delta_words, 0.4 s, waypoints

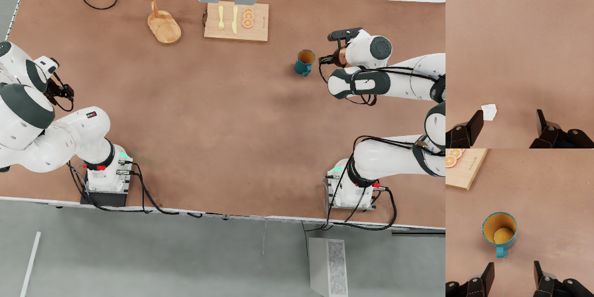R 452 1006 699, -7 87 49, 98 -2 17, 53. L -675 1062 532, 1 100 0, 98 -1 20, 69. Camera 1204, 0 96 29, 100 0 0

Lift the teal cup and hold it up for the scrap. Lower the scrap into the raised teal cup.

R left 32 down 58 near 8 tipaway 4 ccw 1 tipleft 2 open 1 L left 47 down 79 near 60 tipleft 1 close 5
